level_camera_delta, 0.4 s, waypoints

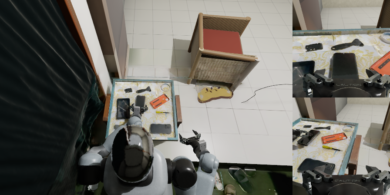R 281 1162 381, -22 58 78, 97 2 25, 101. L -50 1283 662, 8 57 82, 99 0 -10, 100. Camera 1332, 0 87 49, 100 0 0

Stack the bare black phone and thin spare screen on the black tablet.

L502525514501498500501
